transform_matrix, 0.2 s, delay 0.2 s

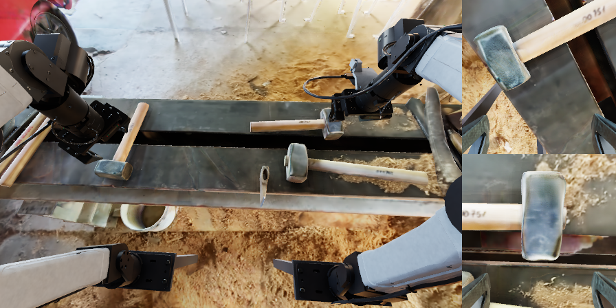R 393 -294 114, 22 2 -98, 6 -100 0, 80. L 270 305 152, 13 14 -98, 87 -49 5, 81. Camera 51 -6 549, 45 4 -89, 5 -100 -2
right matrix: 0.974 0.061 0.216 0.393 0.059 -0.998 0.016 -0.294 0.216 -0.003 -0.976 0.114; gripper: 0.080
left matrix: 0.478 0.868 0.131 0.270 0.858 -0.494 0.141 0.305 0.188 0.045 -0.981 0.152; gripper: 0.081

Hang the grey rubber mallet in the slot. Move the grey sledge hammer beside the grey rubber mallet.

right matrix: 0.979 0.061 0.194 0.391 0.059 -0.998 0.018 -0.292 0.195 -0.006 -0.981 0.107; gripper: 0.079
left matrix: 0.205 0.978 0.042 0.256 0.952 -0.210 0.224 0.311 0.228 -0.006 -0.974 0.120; gripper: 0.080
